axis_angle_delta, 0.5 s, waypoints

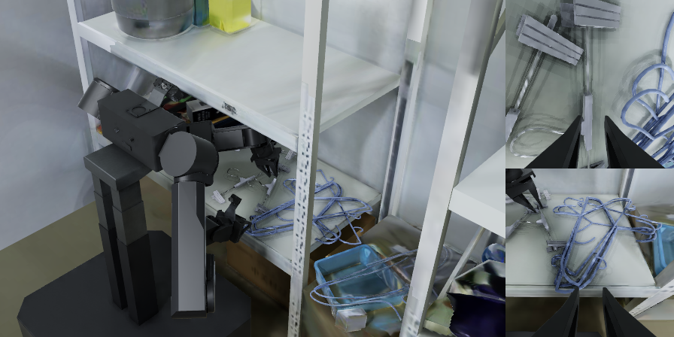R 194 -213 112, 91 2 -41, 2 -100 0, 23. L 503 -35 49, 15 -26 -95, 43 -85 31, 24. Camera -833 -1286 1410, 57 57 -59, 71 -70 0

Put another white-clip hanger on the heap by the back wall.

right position: 0.0 0.0 0.0; rotation: 0.48 -0.61 0.63 0.1; gripper: 2.4
left position: 0.7 -0.3 -3.4; rotation: 0.92 0.35 -0.17 0.8; gripper: 2.4
